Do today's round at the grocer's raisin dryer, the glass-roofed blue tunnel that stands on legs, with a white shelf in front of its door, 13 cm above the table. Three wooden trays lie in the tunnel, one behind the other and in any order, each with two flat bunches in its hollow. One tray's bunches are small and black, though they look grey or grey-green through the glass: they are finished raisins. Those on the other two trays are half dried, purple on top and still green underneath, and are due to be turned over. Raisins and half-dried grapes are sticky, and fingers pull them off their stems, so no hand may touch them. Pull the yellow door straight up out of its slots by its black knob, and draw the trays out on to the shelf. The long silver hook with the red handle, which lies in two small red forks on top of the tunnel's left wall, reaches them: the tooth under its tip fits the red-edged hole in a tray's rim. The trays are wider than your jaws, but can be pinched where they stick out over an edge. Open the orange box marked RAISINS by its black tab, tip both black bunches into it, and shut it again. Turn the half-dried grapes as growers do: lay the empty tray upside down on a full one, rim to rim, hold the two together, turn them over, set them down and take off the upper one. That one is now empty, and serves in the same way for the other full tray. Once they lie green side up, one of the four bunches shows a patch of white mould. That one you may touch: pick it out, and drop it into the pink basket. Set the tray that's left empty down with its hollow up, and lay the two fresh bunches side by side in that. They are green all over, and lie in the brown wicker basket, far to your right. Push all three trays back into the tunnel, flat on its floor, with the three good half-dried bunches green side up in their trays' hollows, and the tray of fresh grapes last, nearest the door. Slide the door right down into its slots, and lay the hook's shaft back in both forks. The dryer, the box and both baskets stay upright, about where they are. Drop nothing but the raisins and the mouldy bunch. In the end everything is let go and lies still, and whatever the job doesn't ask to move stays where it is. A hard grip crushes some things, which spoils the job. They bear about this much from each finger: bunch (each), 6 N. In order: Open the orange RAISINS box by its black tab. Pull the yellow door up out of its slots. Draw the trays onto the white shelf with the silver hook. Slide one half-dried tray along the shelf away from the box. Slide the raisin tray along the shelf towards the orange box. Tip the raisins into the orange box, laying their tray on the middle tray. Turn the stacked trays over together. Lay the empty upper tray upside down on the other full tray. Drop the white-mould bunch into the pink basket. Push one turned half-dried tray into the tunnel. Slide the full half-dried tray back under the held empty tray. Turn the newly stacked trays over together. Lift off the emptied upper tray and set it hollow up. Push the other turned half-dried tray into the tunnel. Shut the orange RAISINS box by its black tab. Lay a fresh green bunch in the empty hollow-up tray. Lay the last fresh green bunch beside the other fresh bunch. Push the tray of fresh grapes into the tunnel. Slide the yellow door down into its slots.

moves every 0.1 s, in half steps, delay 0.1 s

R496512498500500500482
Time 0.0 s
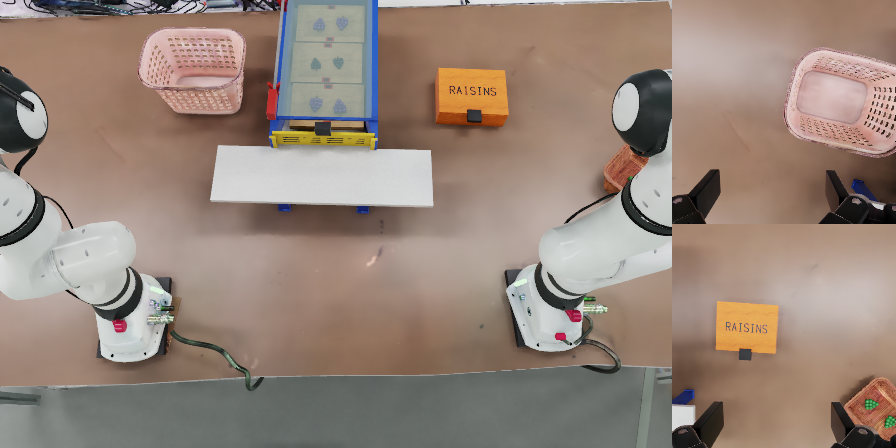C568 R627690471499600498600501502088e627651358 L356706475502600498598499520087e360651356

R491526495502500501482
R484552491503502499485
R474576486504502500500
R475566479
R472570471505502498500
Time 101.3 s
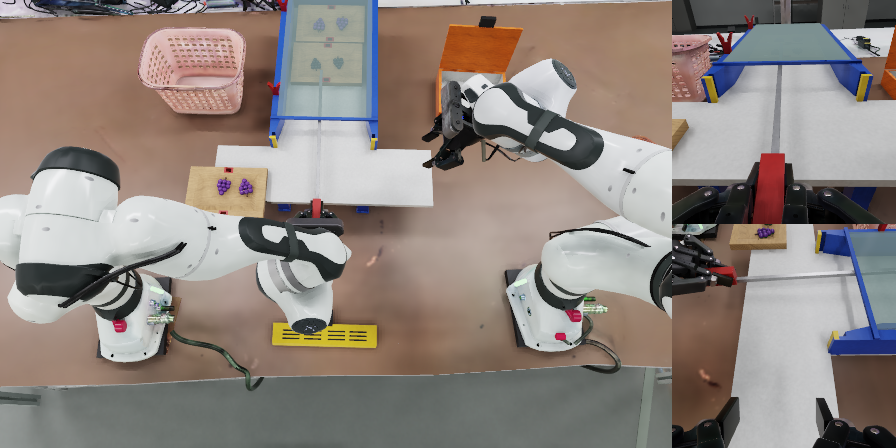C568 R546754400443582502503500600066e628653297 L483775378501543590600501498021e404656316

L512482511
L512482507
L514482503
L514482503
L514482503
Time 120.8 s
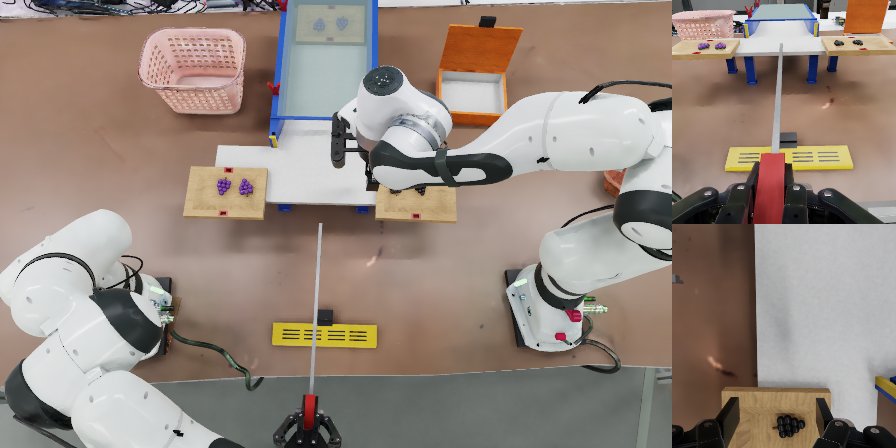C568 R516762389500600500503500600066e610648330 L480770264504548588600501495021e406679275

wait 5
R507498499499510502500 L501502510503500499490
R512492500498520504500 L502504522
R525482500494536506500 L502508547
R537474504494548506500 L502510567
R544470503497552505500 L501510590503498499490
R545470504498550504500 L499506602
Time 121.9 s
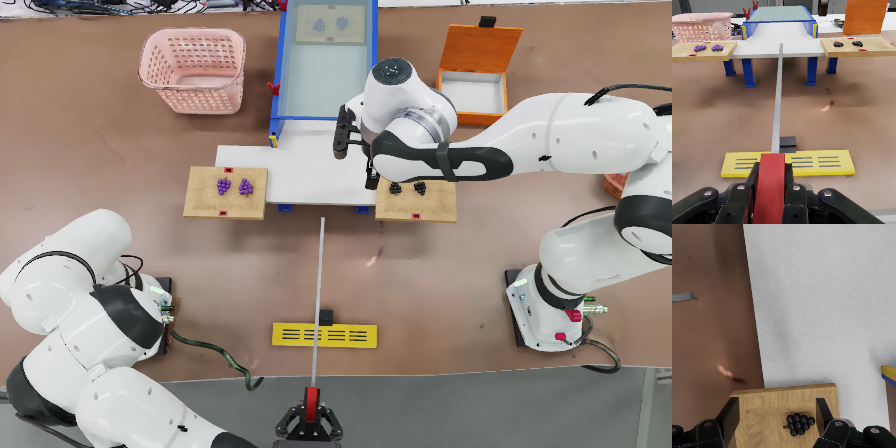C568 R517760389495600494518507598066e611648327 L481772269504546588600501495021e406678277

R541474500501542503500 L498502592
R539476499500542504500 L495502593
R540476497498544504500 L495500593
R539478496498540504500 L494500586
R537478495498542504500 L494500590
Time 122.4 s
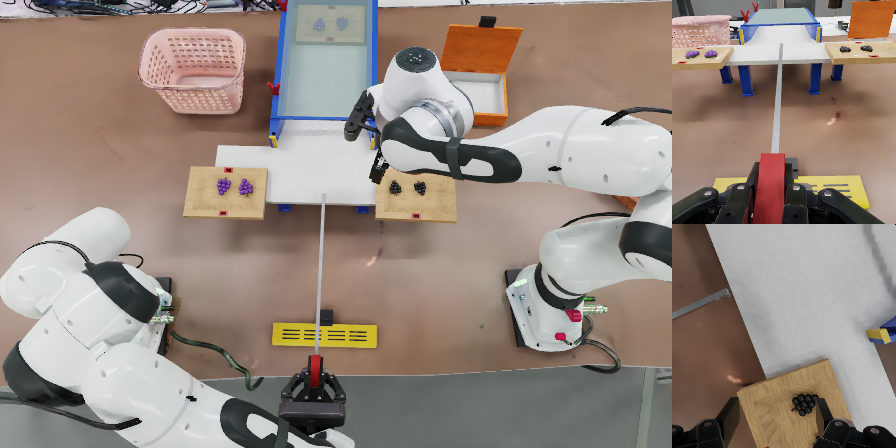C568 R521756389490599493541511590066e612648318 L483774286503545589600502496021e407673283

R537476495497544505500 L494500595
R535478494496540503500 L494500586
R538478493495542504500 L494500590
R536476492495542504500 L497500594
R534480491495540504500 L497498585
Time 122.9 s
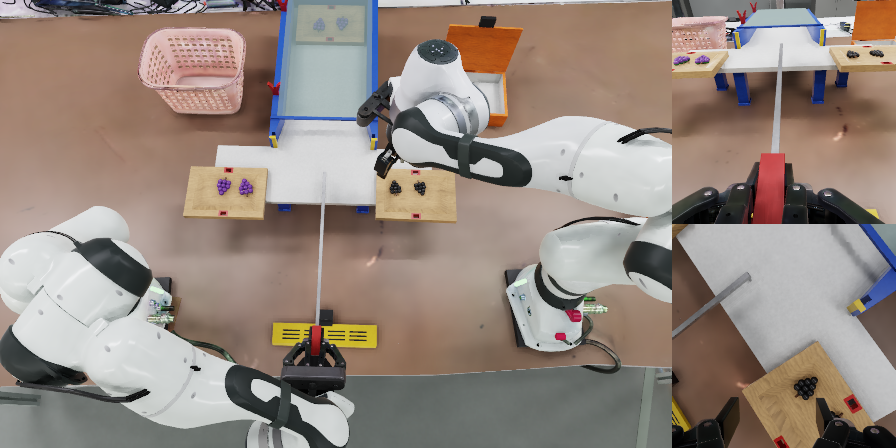C568 R526752390485598492560516578066e614649310 L483776302503545589600502496021e406667290

R536478492495542504500 L497498589
R539476492495546504500 L498498592
R534480491495540504500 L498496574
R539476492495544504500 L498494574
R541474493494550506500 L498492574
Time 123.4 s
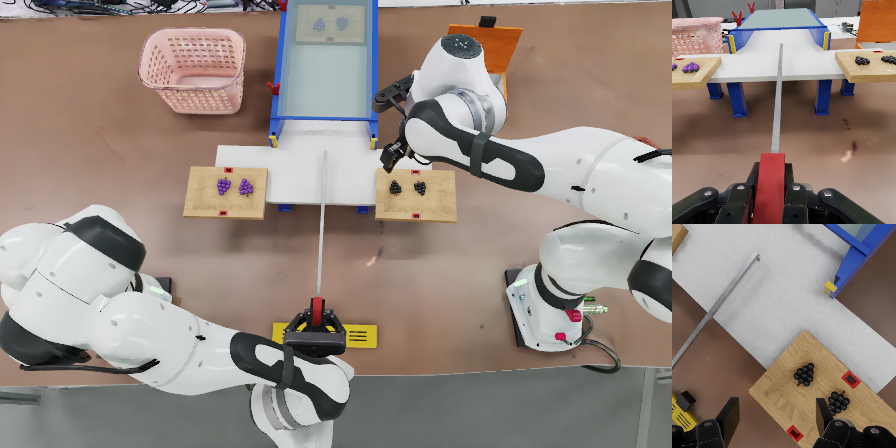C568 R530748390479598492576521562066e616651303 L483778318503545589600503496021e405664296

R543472492493556508500 L500492580
R546470491492558510500 L500492584
R549470490491558509500 L500492587
R549470490491558509500 L500490587
R547470489491558509500 L500488591
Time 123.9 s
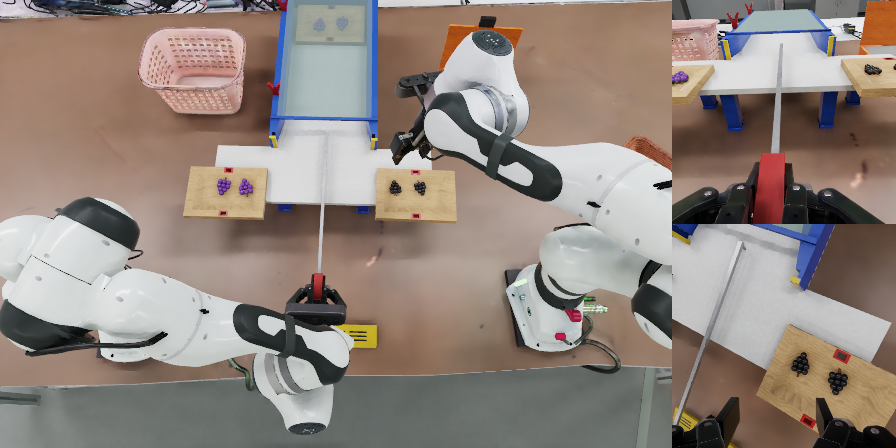C568 R536743390472596495590528534066e619655294 L484778333503545589600503495021e405661301

R544472490492556507500 L501486594
R537480491493546505500 L501486578
R534484491494538506500 L503486579
R532486492494536506500 L503484582
R528488495494530503500 L504484573
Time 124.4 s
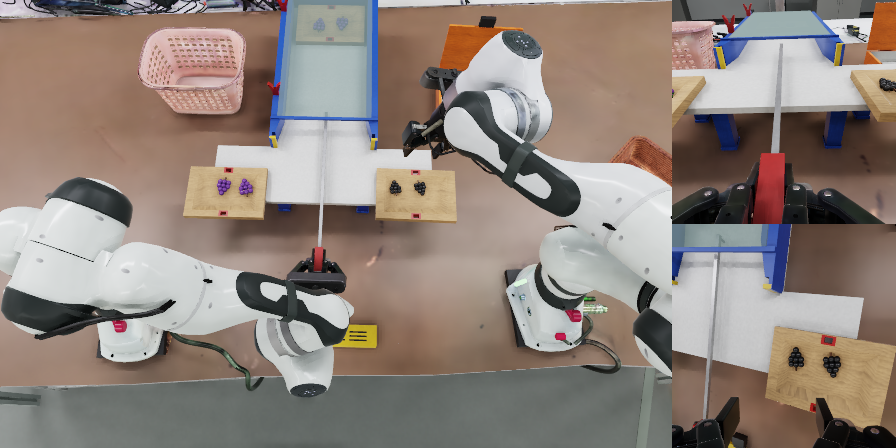C568 R541738390467594500594533509066e621660285 L484778349503545589600502496021e404659307

R522492494495522502500 L503484582
R516498495496516503500 L504484589
R514500496497510501500 L505484578
R514502496497508501500 L504484584
R511502497496508500500 L507484588
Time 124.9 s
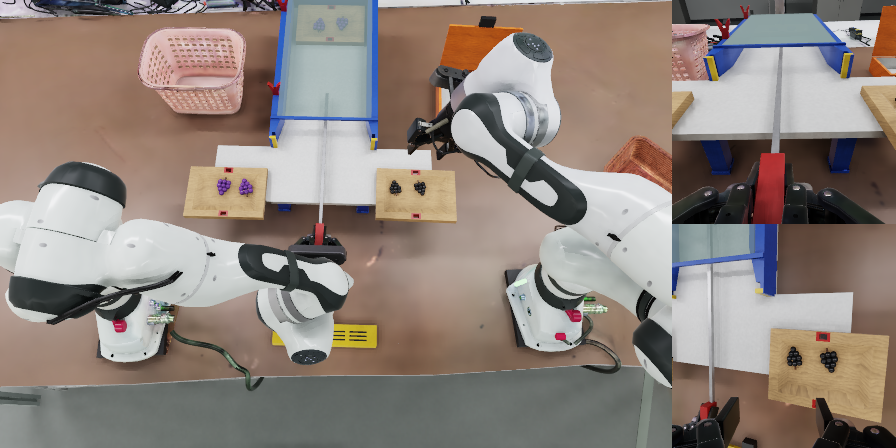C568 R542736389466594502594534500066e622662282 L484778363503546589600501496021e404657312

R509502496497506501500 L507482579
R506502497 L507482583
R504500497 L507480588
L507480579
R497500496 L508480586
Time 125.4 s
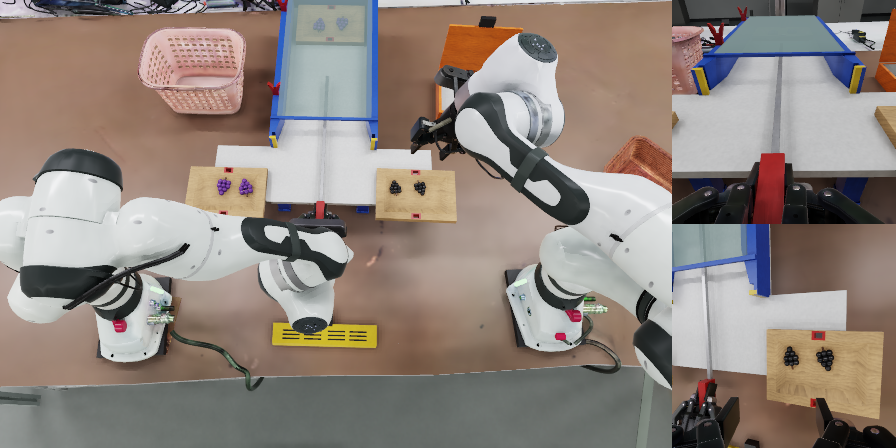C568 R544737389465594502594535497066e622662281 L485778378503546589600501496021e405657316

L507480591
L509480575
L508480577503500499490
L511478576505500498490
L513478580507500499490
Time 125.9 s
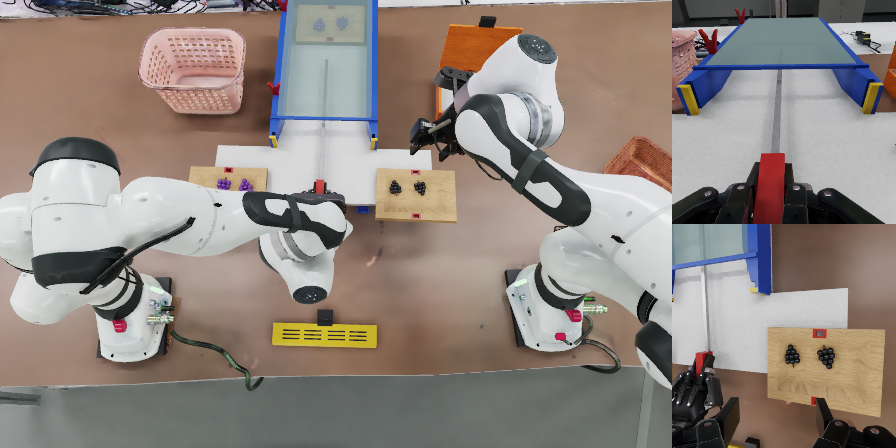C568 R544737388465594501594535497066e622662281 L484777392503546589600501496021e405657321

L514478583507500499490
L516482563507500499490
L519484561507498499490
L522484555507500499490
L526484548507500499490
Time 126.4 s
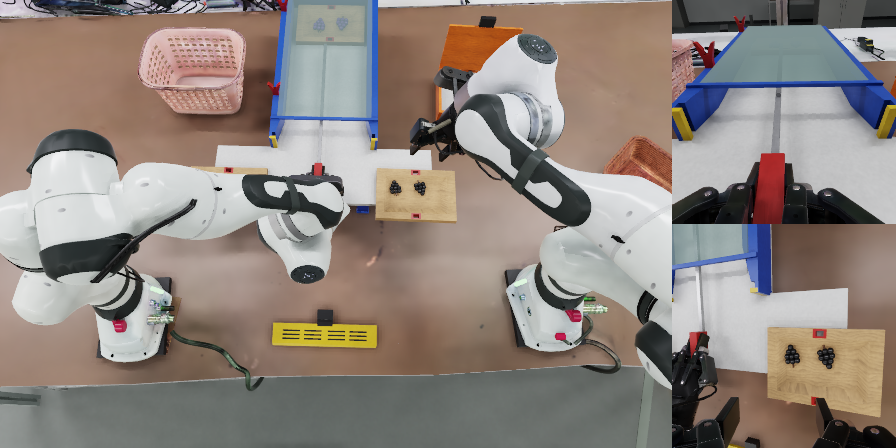C568 R544737388465594501594535497066e622662281 L483775403503545589600501496021e406657324

L525484550
L524484547
L523484545
L524484543
L523484538
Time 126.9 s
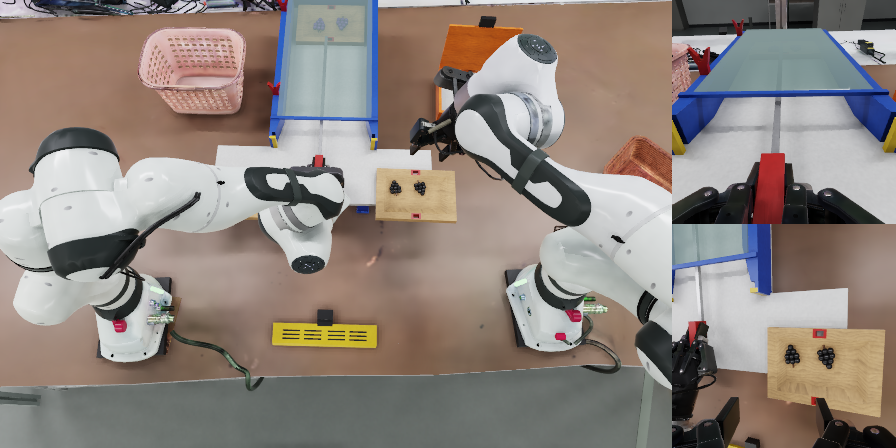C568 R544737388465594501594535497066e622662281 L484775408504544590600501496021e407657325

L523484538
L523484538
L523484538
L523484533
L523484529
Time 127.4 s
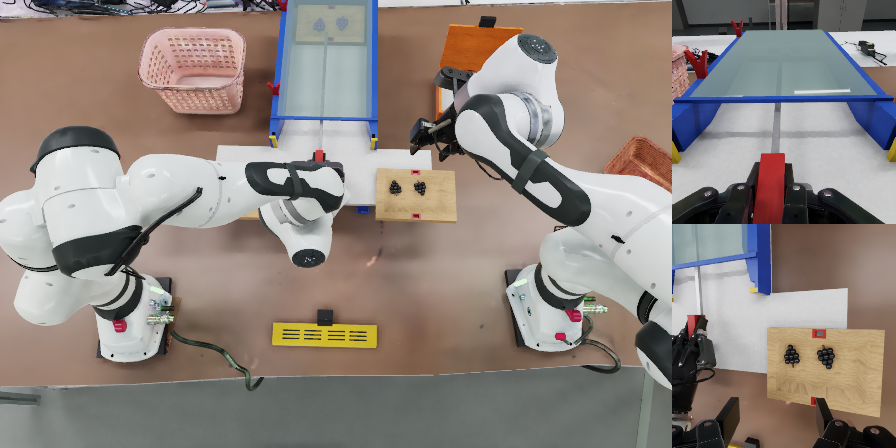C568 R544737389465594501594535497066e622662281 L484775411504544590600500496021e407658325

L523486524
L523486521
L519488519
L513488514
L509490509
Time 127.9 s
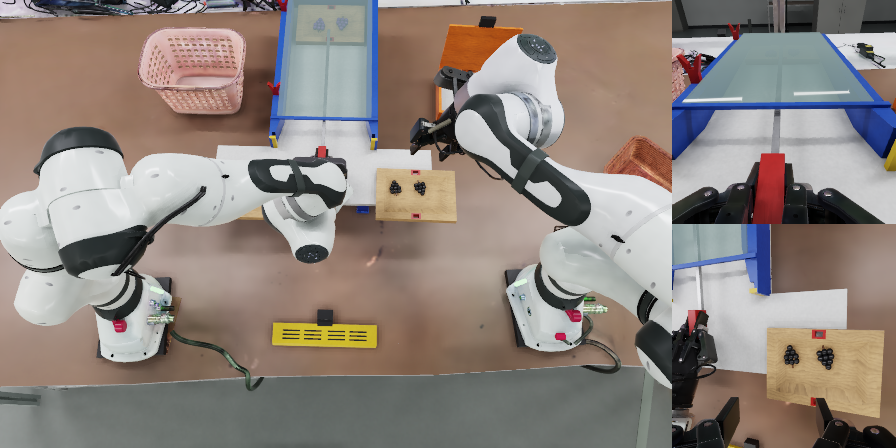C568 R544737389465594502594535497066e622662281 L486774414504543590600500496021e409658326

L504492505
L502492501
L498494499
L496494498
L496496498
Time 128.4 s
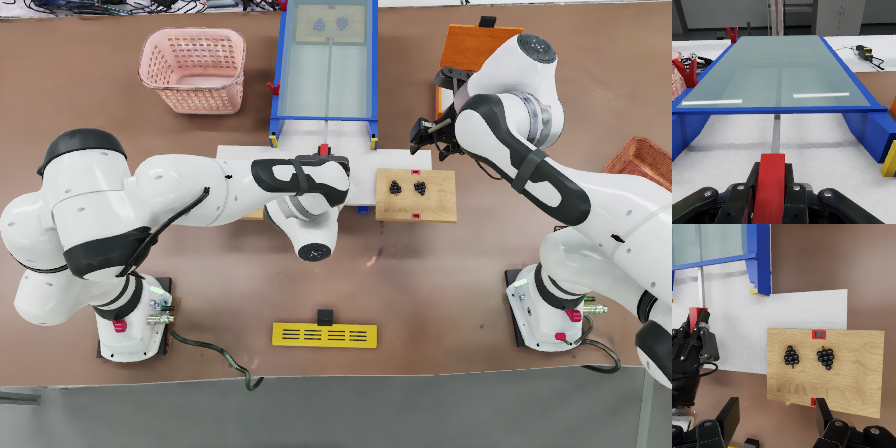C568 R544737389465594502594535497066e622662281 L487773415504542591600501495021e410659325

L496496498
L496496498
L496496498
L496496498
L496496498
L496496498
L496498500498498499490
L494500499496498500490
L493502501494498499490
L492504502491498500490
L490506501491498500490
L490506501491500500490
L491512500492500498490
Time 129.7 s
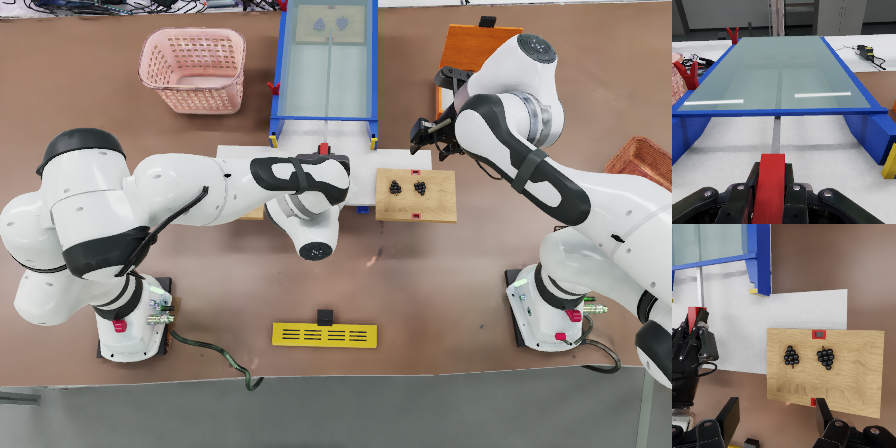C568 R544737389465594502594535497066e622662281 L487773415503543590600501496021e409659325

L490516497492500498490
L489520494492500498490
L490524492492500498490
L491526491492500498490
L494528490492500498490
L493532487492500498490
L494534485492500498490
L492536485490500497490
L491540484490500497490
L489542483490500497490
L490542481490500497490
L493544480490500497490
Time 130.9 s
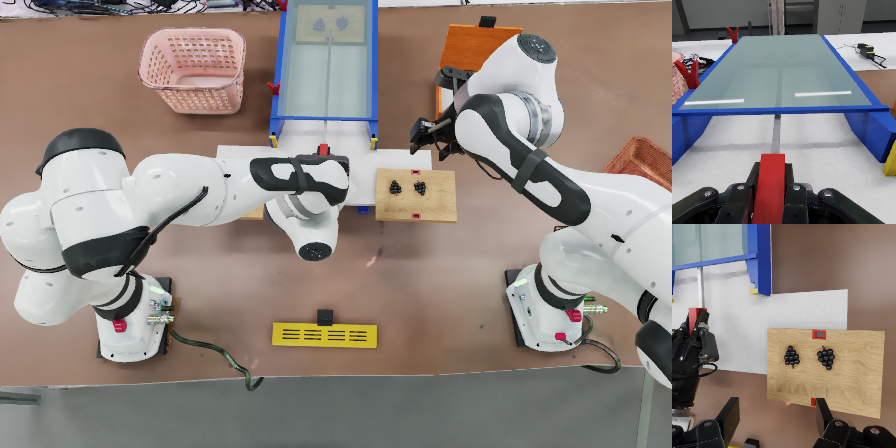C568 R544737389465594502594535497066e622662281 L487773415503543590600502496021e409659325

L495544479490500497490
L496542473491498495490
L495540468491498495490
L494538456491498495490
L492534448491498495490
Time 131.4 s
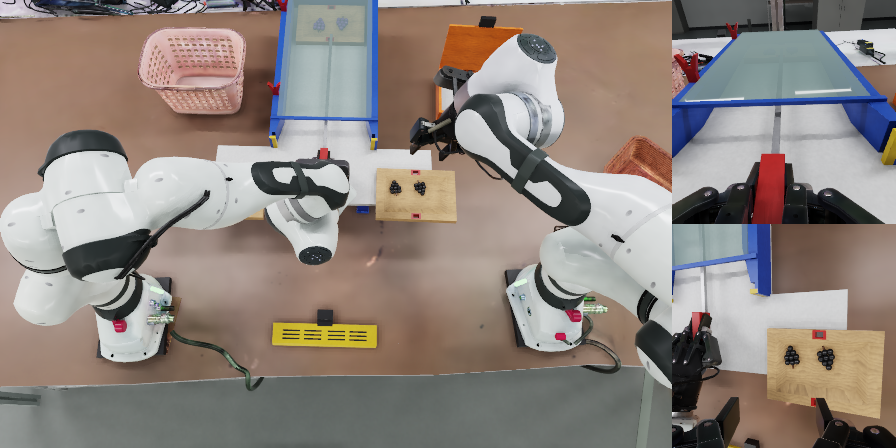C568 R544737389465594502594535497066e622662281 L487775412503544590600503495021e410659324

L488532430491498495490
L487530415491498495490
L485526403491498495490
L482522395491498495490
L480520391491498495490
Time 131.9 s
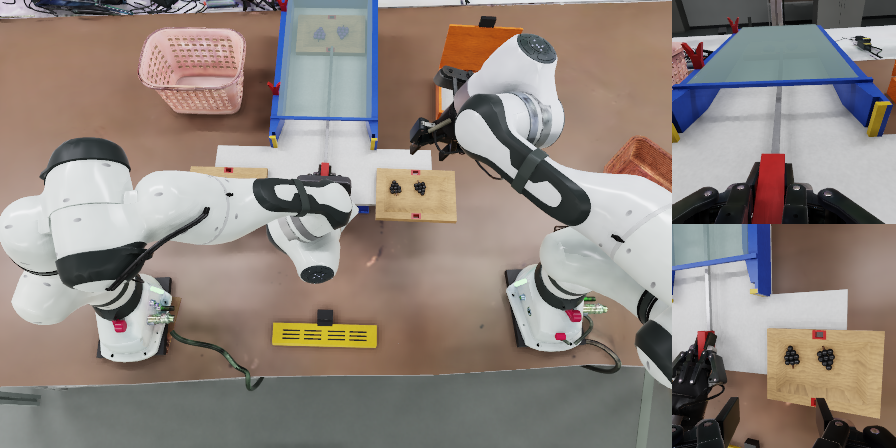C568 R544737389465594502594535497066e622662281 L488777401503544590600503496021e409659321

L477516392489498494490
L476516394489498494490
L477516396490498492490
L477516396490498492490
L477516396489498494490
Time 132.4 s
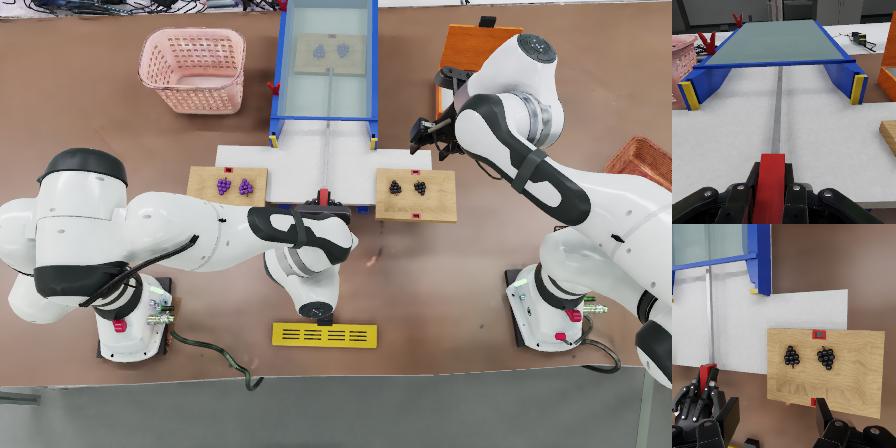C568 R544737389465594502594535497066e622662281 L487777383503544590600503495021e407658316

L478516394491498495490
L479516393491498495490
L481516417491498495490
L484516416490498492490
L487516415490498492490
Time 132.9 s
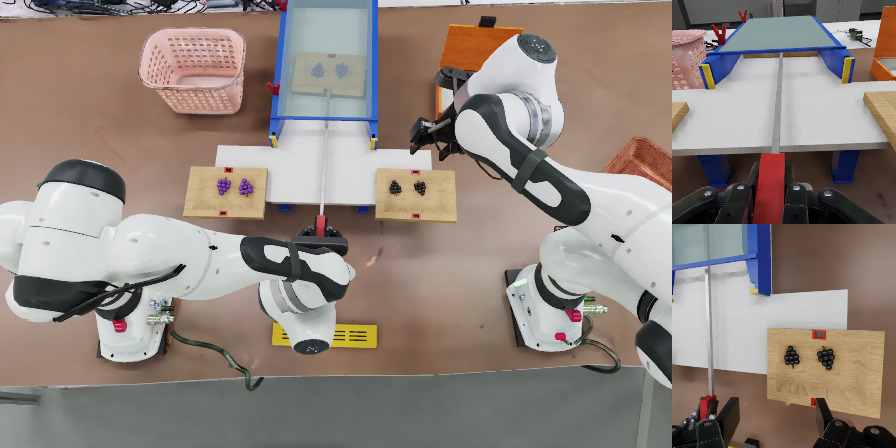C568 R544737389465594502594535497066e622662281 L485777366503545589600504495021e404657312

L489516416490498492490
L490516406492498493490
L491516399492498493490
L494516403492498493490
L495516401492498493490
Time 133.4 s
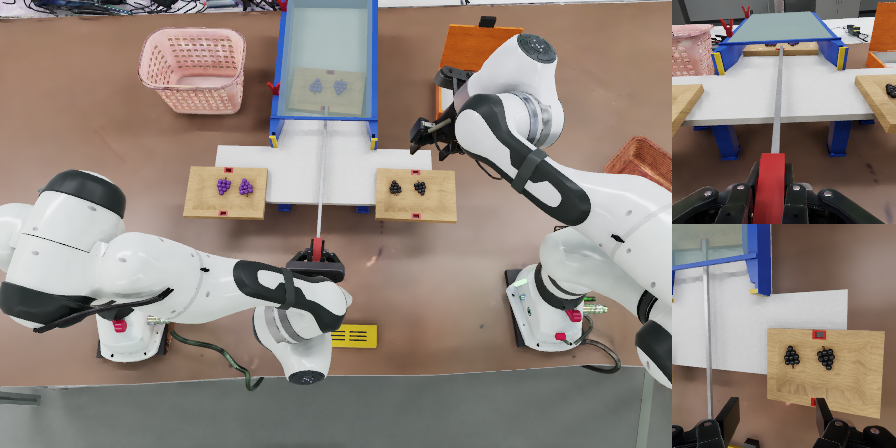C568 R544737389465594502594535497066e622662281 L483777351503546589600503495021e403657308

L497518401492498493490
L498520408494496494490
L500522404494496494490
L499526402494496494490
L501528407496496495490
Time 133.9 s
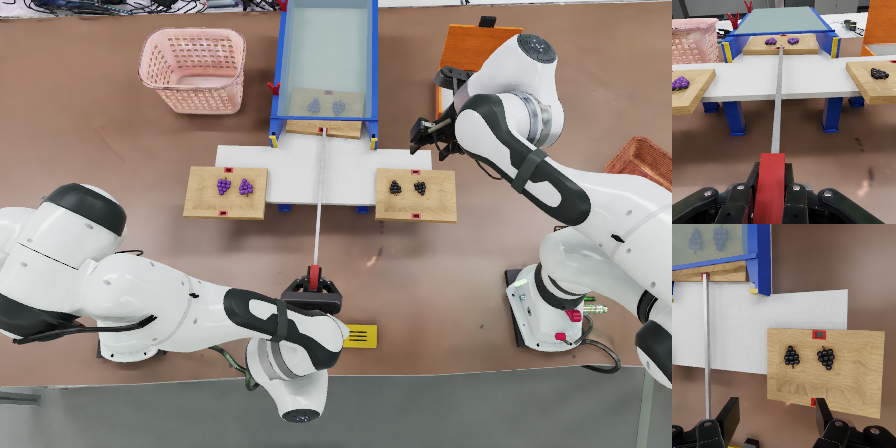C568 R544737389465594502594535497066e622662281 L481776334503548588600503495021e401658303

L503528403497496494490
L502528401497496494490
L504528404497496494490
L504528402497496494490
L504528400497496494490
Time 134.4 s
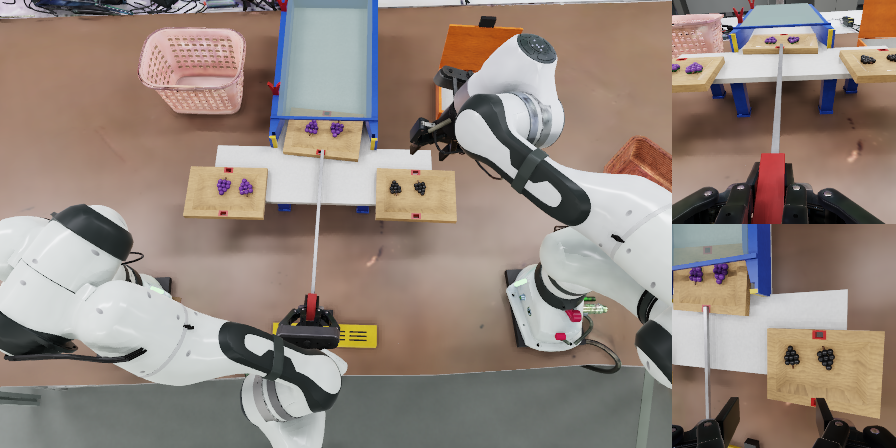C568 R544737389465594502594535497066e622662281 L480776317503548588600503495021e402661297

L505528407496496495490
L505528403496496495490
L506528401496496495490
L506528405497496494490
L508530402497496494490
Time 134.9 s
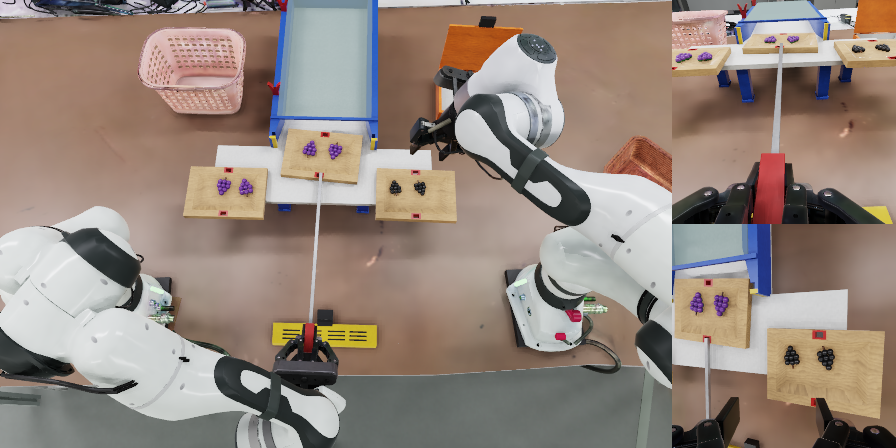C568 R544737389465594502594535497066e622662281 L479776300503549587600503495021e403665291

L507530404497496494490
L508530411496496495490
L509530434496496495490
L510532444496496495490
L511532451496496495490
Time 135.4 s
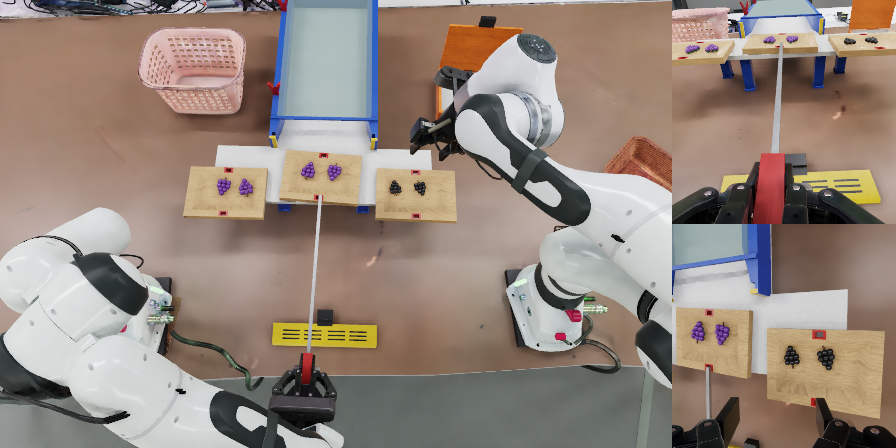C568 R544737389465594502594535497066e622662281 L478775285504549587600503494021e404669284

L509530455496496495490
L508530456496496495490
L508530461496496495490
L507530470496496495490
L508530473496496495490
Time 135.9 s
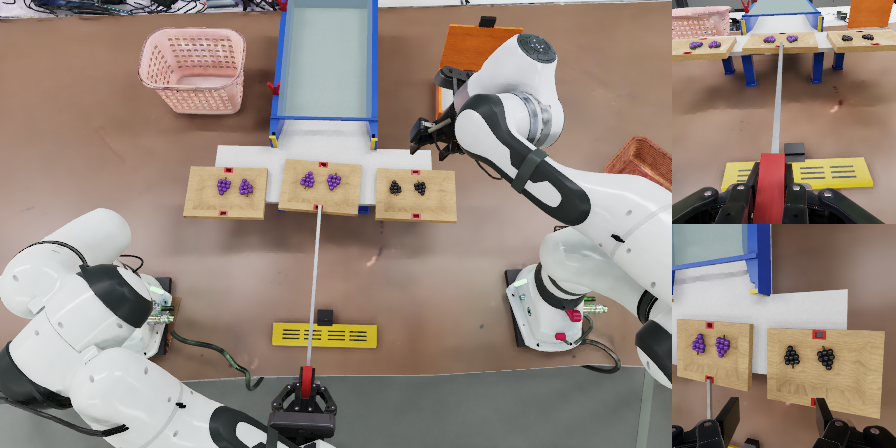C568 R544737389465594502594535497066e622662281 L478776278504549587600503494021e404672281

L509530475496496495490
L507530474496496495490
L508530473496496495490
L508530477496496495490
L507530483496496495490
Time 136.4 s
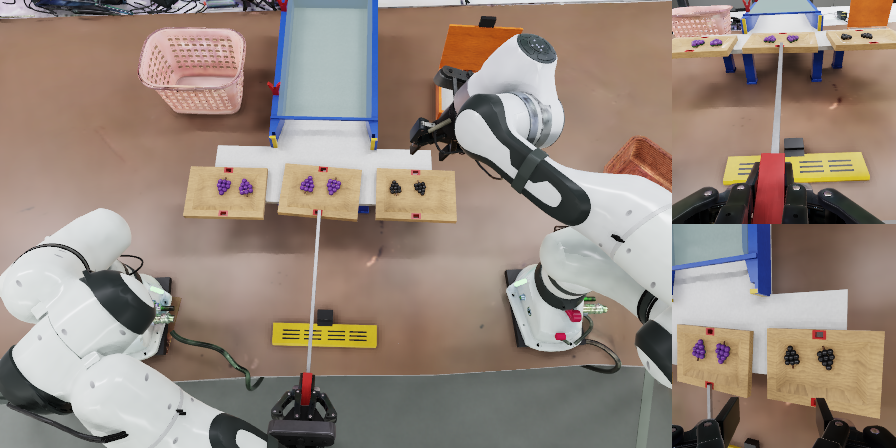C568 R544737389465594502594535497066e622662281 L478776275504549587600503495021e405674280

L508530489496496495490
L508530490496496495490
L508530493496496495490
L508528493496496495490
L506528494496496495490
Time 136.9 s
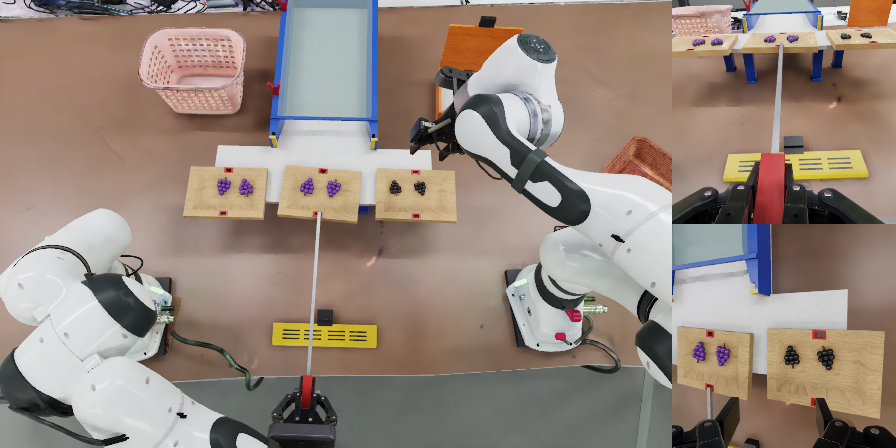C568 R544737389465594502594535497066e622662281 L478776274503549587600502495021e405675279

L506524494495498497490
L505518496
L504512497
L504506497
hold
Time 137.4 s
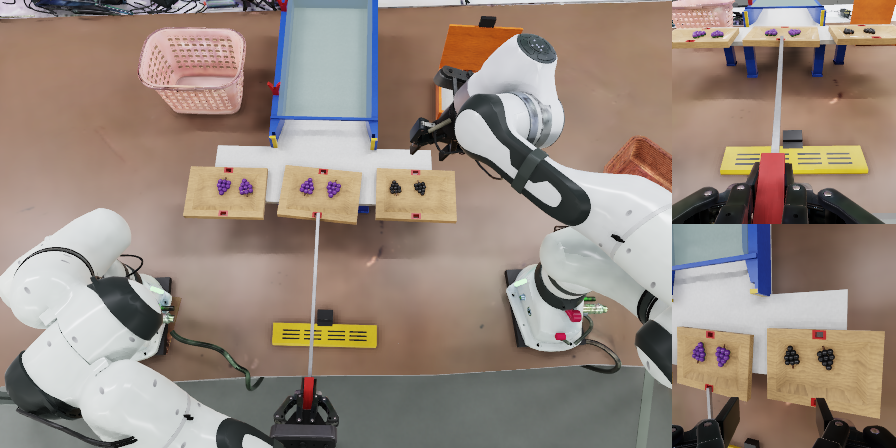C568 R544737389465594502594535497066e622662281 L479779273503550587600501497021e407677278

hold
hold
L500496500
L499496502
L499494502
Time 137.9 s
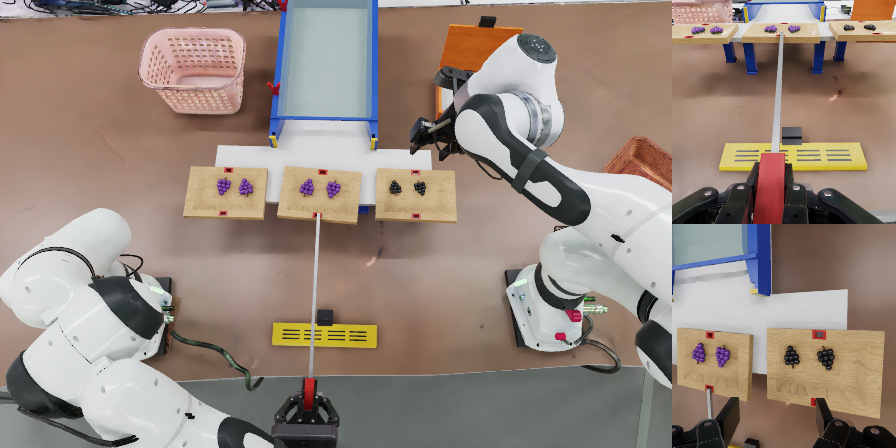C568 R544737389465594502594535497066e622662281 L479780273503551586600501497021e407677279

L499494502
L499494502
L498494504
L498494504
L498496504
L497498505
L497498505
L499498506
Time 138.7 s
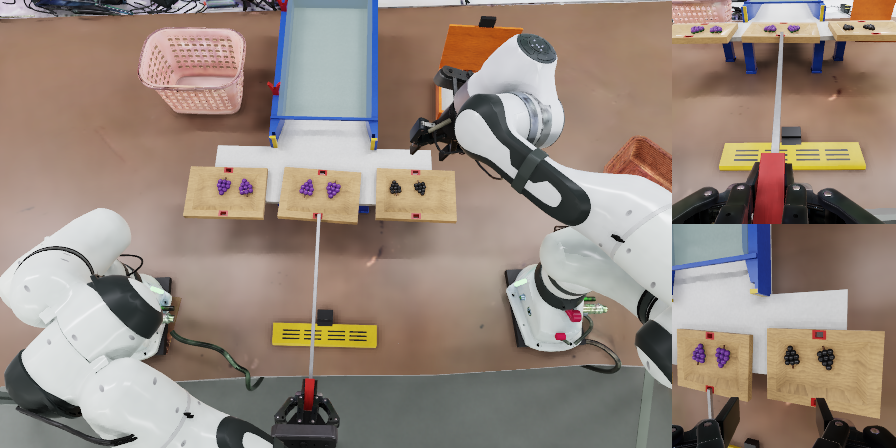C568 R544737389465594502594535497066e622662281 L479780273503551586600500496021e407676279

L500498504
L501498503
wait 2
L504498502
L504490505
L503482506
L503468511
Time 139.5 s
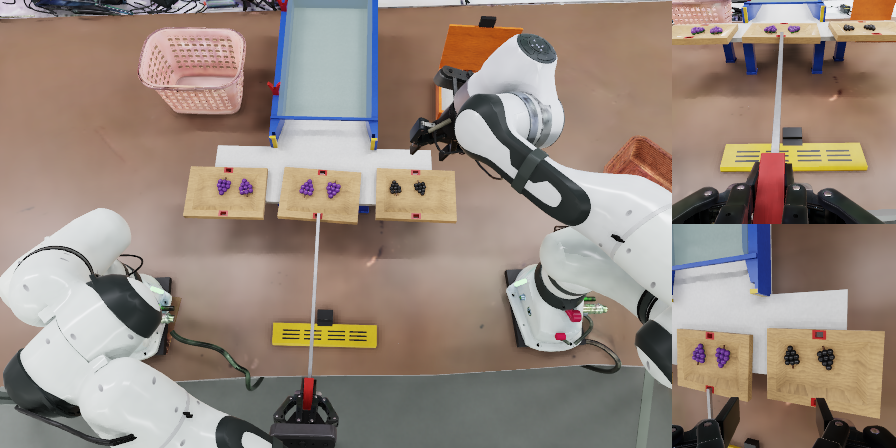C568 R544737389465594502594535497066e622662281 L479779273503551586600501496021e406676279

L503454515
L501444519
L502436522
L499440522
L498448520
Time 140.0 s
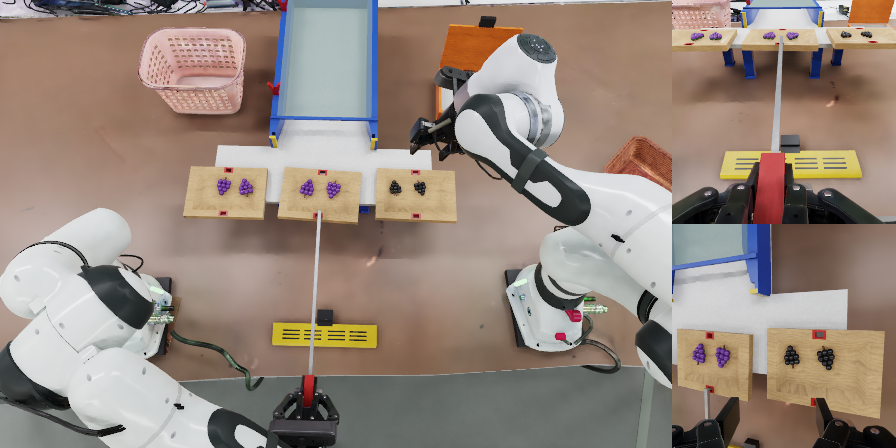C568 R544737389465594502594535497066e622662281 L480773274504552585600500496021e404672282

L498466517
L499478515506498501490
L496478516506498501490
L495470518506498501490
L490450522505498503490
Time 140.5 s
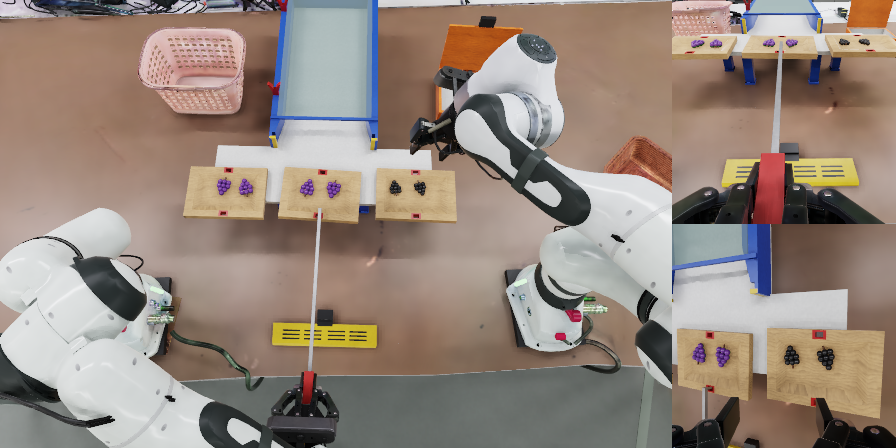C568 R544737389465594502594535497066e622662281 L479768275504552585600499495021e402669284

L488432526
L488432526
L488436523
L489456519
L492474514
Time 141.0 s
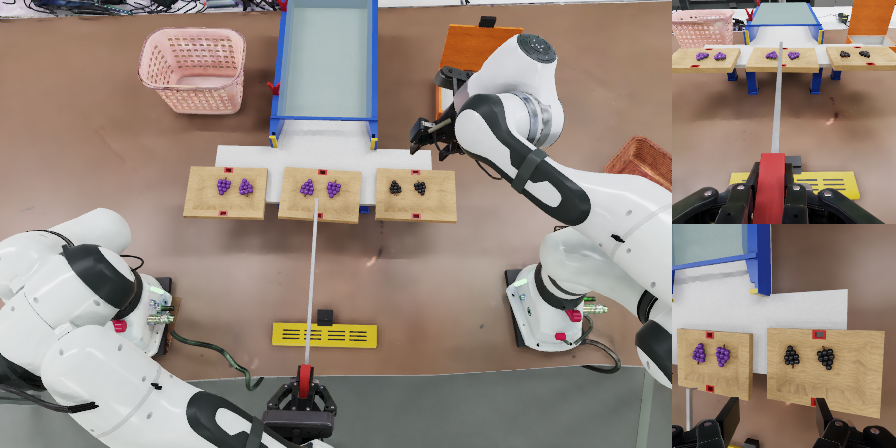C568 R544737389465594502594535497066e622662281 L478759278504552585600500496021e400665287

L496486511
L497492510506498501490
L498494508506498501490
L499492506
L500492504
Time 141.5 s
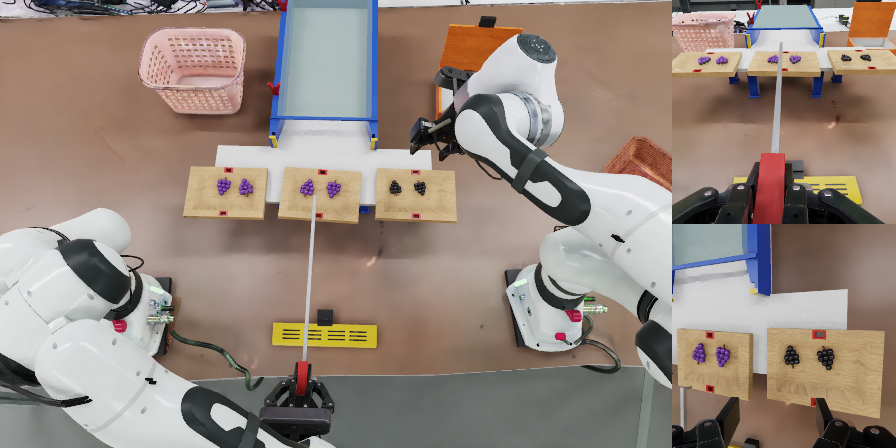C568 R544737389465594502594535497066e622662281 L477758279504552585600500496021e399664288

L502496501
L503498499
L504500497
L505500496
L505500496
L505500496
L505502496
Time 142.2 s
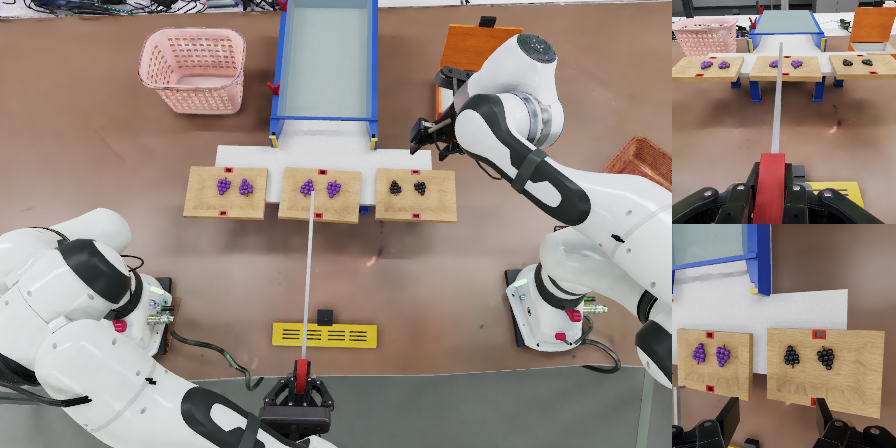C568 R544737389465594502594535497066e622662281 L477756280503550586600500496021e399664288

L502504496
L501504498
hold
hold
hold
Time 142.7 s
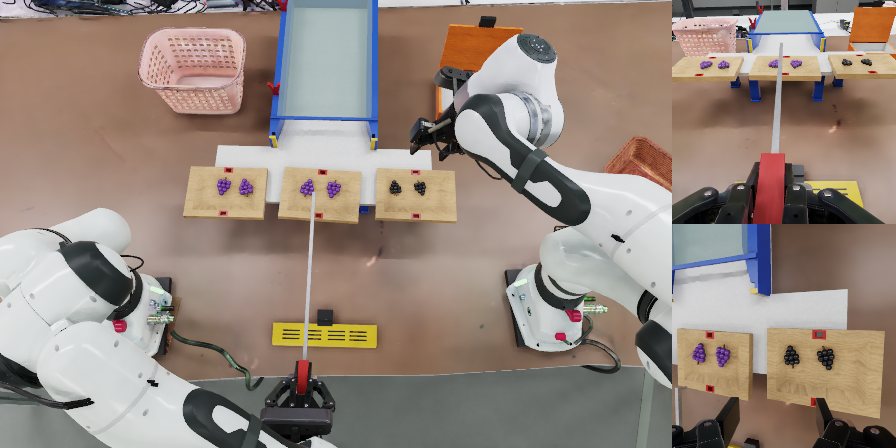C568 R544737389465594502594535497066e622662281 L478757280503550586600500496021e399664288

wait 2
L498496512
L496492525
L490484552502500501490
L485478578
L481478572
L477476581500502500490
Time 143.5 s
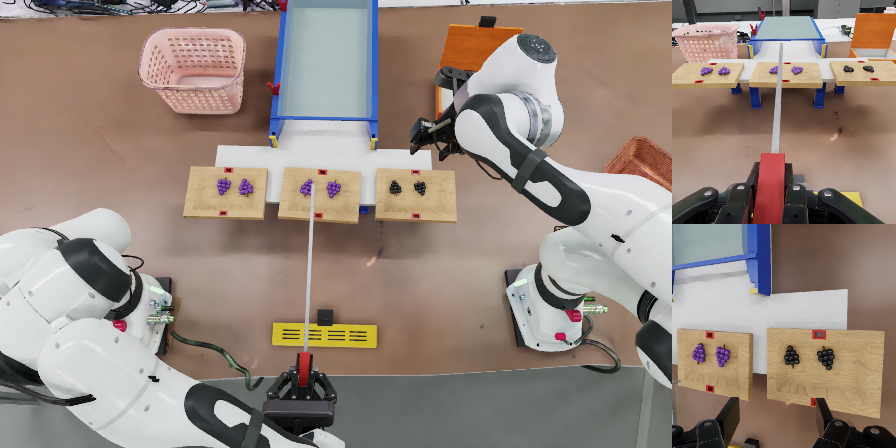C568 R544737389465594502594535497066e622662281 L478755285502548588600501498021e399663289

L475476587
L474476598498504499490
L478484577496506498490
L479488580494506499490
L479492584494506499490
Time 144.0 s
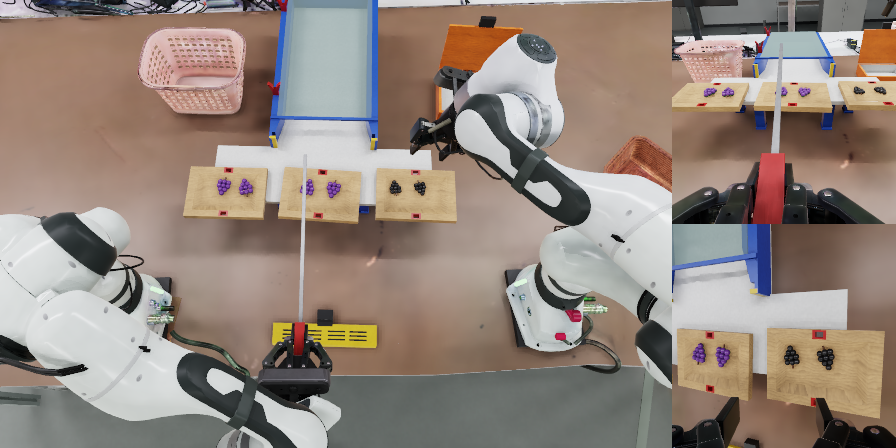C568 R544737389465594502594535497066e622662281 L475750299500544590600501499021e395658296

L478492595494506499490
L480496578492506498490
L478500582492506498490
L478500586492506498490
L478502595492508498490
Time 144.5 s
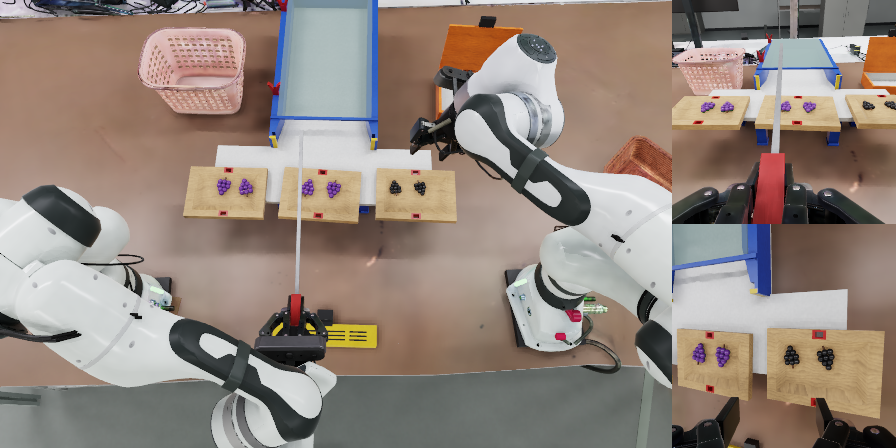C568 R544737389465594502594535497066e622662281 L474748313500543590600501499021e391653304

L479504575492506498490
L477506579490506497490
L478508582490506497490
L477510592490508497490
L479510575489506499490
